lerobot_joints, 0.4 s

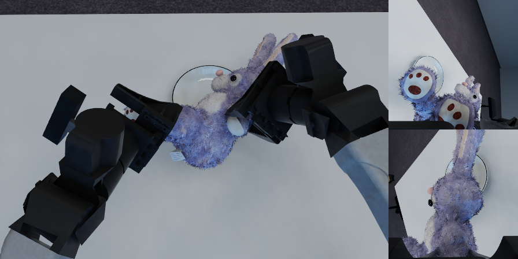R joints 23 91 97 -57 -10 57, 337 -38 250, 51 40 -76, -34 -72 -61, 40. L joints -25 62 67 -32 -7 -71, 309 83 285, 85 -26 -46, 29 -49 82, 74. Camera 2 33 895, 44 1 -90, 1 -100 0
{"right_j1.pos": 22.7, "right_j2.pos": 90.9, "right_j3.pos": 96.8, "right_j4.pos": -56.5, "right_j5.pos": -10.0, "right_j6.pos": 57.2, "right_grip.pos": 54, "left_j1.pos": -25.1, "left_j2.pos": 62.2, "left_j3.pos": 67.0, "left_j4.pos": -32.1, "left_j5.pos": -7.3, "left_j6.pos": -71.1, "left_grip.pos": 100}

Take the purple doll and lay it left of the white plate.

{"right_j1.pos": 22.7, "right_j2.pos": 90.9, "right_j3.pos": 96.9, "right_j4.pos": -56.5, "right_j5.pos": -10.0, "right_j6.pos": 57.2, "right_grip.pos": 0, "left_j1.pos": -24.5, "left_j2.pos": 63.5, "left_j3.pos": 66.6, "left_j4.pos": -29.8, "left_j5.pos": -6.1, "left_j6.pos": -70.1, "left_grip.pos": 98}
